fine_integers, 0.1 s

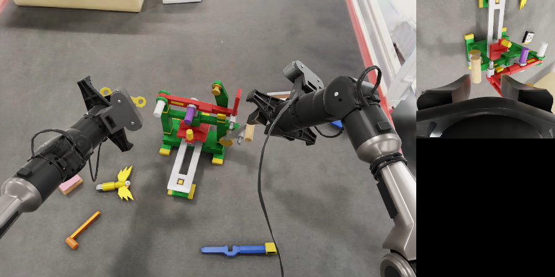R 439 -129 228, 31 51 -80, 15 81 57, 41. L 497 161 235, 89 -26 -37, 45 43 78, 14. Camera 22 -23 795, 56 0 -83, 1 -100 0
43904,-12930,22847,3479,27387,8339,4077,49679,16114,23527,11936,15831,4686,1443

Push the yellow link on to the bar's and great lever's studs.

43984,-13021,22715,3471,27406,8328,4074,46843,13676,23730,13600,14037,4999,0
